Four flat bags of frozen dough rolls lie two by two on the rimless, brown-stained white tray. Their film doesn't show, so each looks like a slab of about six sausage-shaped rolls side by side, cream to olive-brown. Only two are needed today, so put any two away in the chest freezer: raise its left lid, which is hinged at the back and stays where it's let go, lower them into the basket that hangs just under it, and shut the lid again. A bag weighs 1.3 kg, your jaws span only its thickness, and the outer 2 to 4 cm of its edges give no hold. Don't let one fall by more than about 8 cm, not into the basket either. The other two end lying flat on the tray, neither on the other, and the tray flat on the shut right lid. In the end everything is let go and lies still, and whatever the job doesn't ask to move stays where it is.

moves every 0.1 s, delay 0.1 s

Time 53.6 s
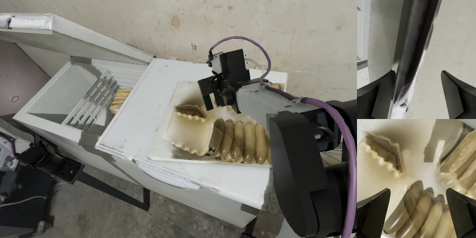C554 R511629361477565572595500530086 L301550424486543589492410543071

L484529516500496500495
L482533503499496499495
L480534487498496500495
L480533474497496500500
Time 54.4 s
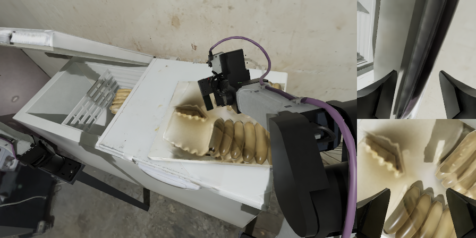C554 R511629361477565572595500530086 L295567417487545588489411543064

L474565456497498503494
L476564459498499504500
L479563463500500505500
L482561465501501505500
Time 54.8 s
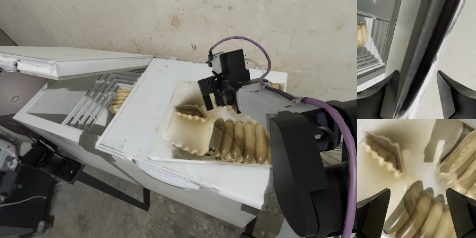C554 R511629361477565572595500530086 L286588402484548586484413546058

L485560467503502506495
L486560470505503507495
L486563473506503507494
L487567476506503506500
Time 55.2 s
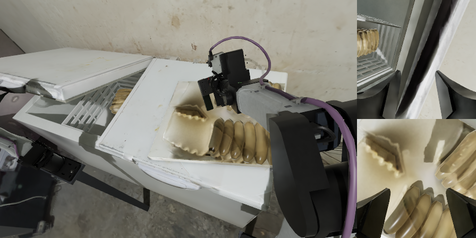C554 R511629361477565572595500530086 L281607391483547587485412544053

L487571477505503506500
L488573479505502506500
L490572481505502507500
L492572482505502507500
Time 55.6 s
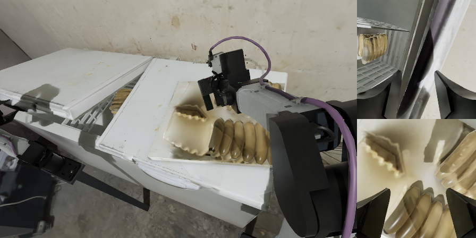C554 R511629361477565572595500530086 L277629383483542589485410540050

L494571484505502507500
L495571486506502508500
L496571488506502508500
L497572489505501508500
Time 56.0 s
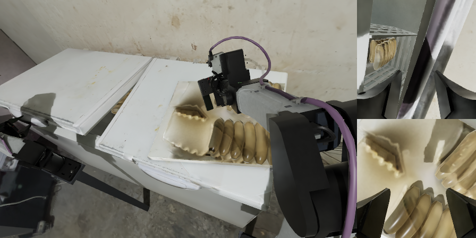C554 R511629361477565572595500530086 L273653379484538591485408536050

L498564493505501508500
L498556495504501508500
L499544497504501507500
L500536498503501506500
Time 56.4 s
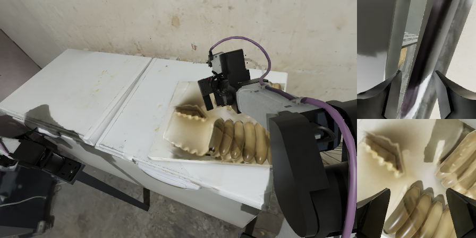C554 R511629361477565572595500530086 L272675376483534593488406532050

L501529498503501504500
L502526498
L503523497
L504521497
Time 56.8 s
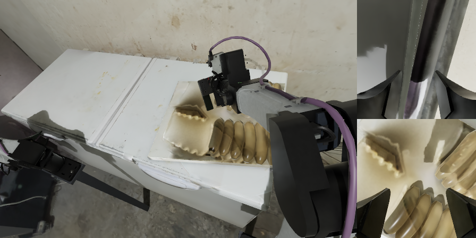C554 R511629361477565572595500530086 L271683377483529594494404528050

L505519497499498498500
L505517496498497497500
L507508485498497497507
L510499473498497496507
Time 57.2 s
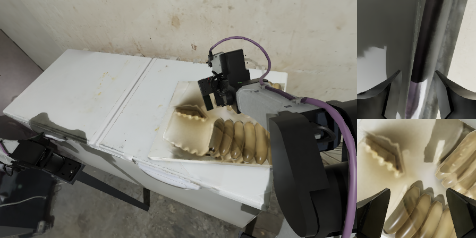C554 R511629361477565572595500530086 L271685377483527595497404527051

L513490464496497496516
L516479463496499496512
L515467470494500497520
L515463475492501497513
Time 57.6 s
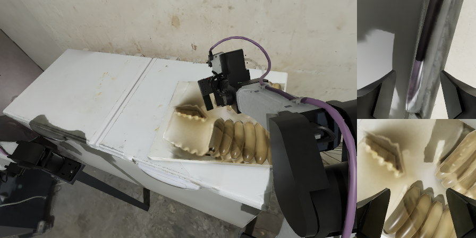C554 R511629361477565572595500530086 L271682366478531592493405531071

L519469481491501494514
L522480485491501492507
L523495490493500490500
L524505493495500490500
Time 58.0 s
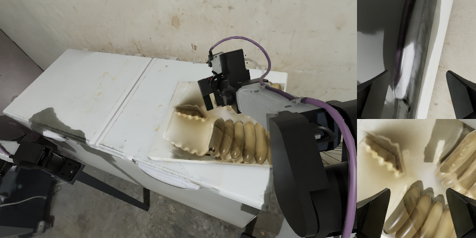C554 R511629361477565572595500530086 L270670361477536590497407536087

L521508495496500491500
L517506496497500493500
L514504496498499494500
L513503497498499495500
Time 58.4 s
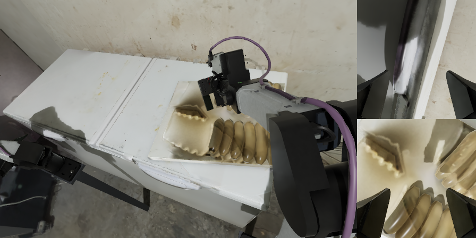C554 R511629361477565572595500530086 L273671360479539590493408538087

L510502497498499496500
L505500499
hold
hold
